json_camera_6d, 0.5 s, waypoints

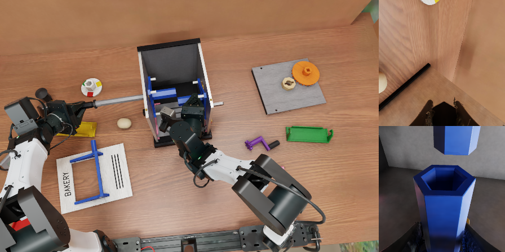R 18 -82 867, 10 -85 51, -4 -52 -85, 29. L -335 -62 864, 38 -50 78, -13 -86 -49, 18. Camera 947, -1 -34 -94
{"right": {"position": [0.018, -0.082, 0.867], "rotation": [-0.994, -0.066, 0.089, -0.041, -0.521, -0.853], "gripper": 0.029}, "left": {"position": [-0.335, -0.062, 0.864], "rotation": [-0.915, -0.092, 0.394, -0.125, -0.861, -0.492], "gripper": 0.018}}

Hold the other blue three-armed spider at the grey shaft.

{"right": {"position": [0.017, -0.087, 0.869], "rotation": [-0.996, -0.054, 0.077, -0.038, -0.514, -0.857], "gripper": 0.000}, "left": {"position": [-0.335, -0.062, 0.865], "rotation": [-0.912, -0.089, 0.400, -0.130, -0.863, -0.489], "gripper": 0.011}}
